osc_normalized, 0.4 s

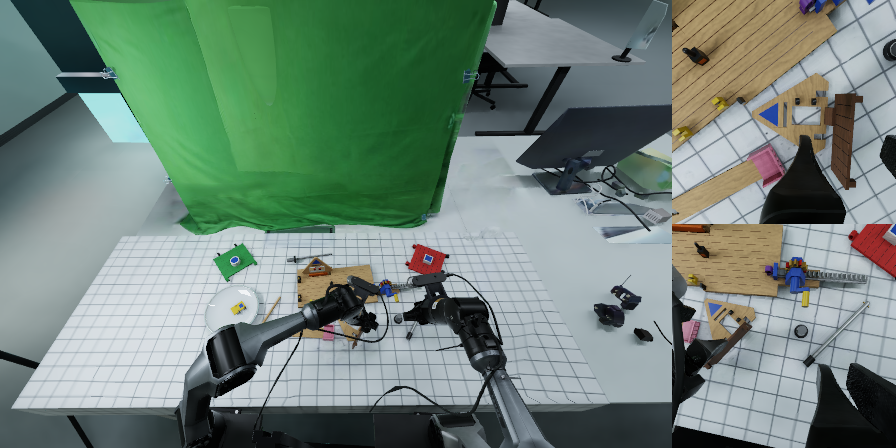R 251 -254 190, 40 12 -91, 22 -97 -3, 18. L 264 -88 104, 22 -16 -96, -52 -86 3, 59. Camera -58 -43 899, 65 2 -76, 2 -100 -1

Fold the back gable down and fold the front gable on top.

[-0.003, -0.021, 0.030, -0.005, -0.046, 0.046, 0.63, -0.039, -0.063, -0.025, 0.010, -0.014, 0.002, -0.21]
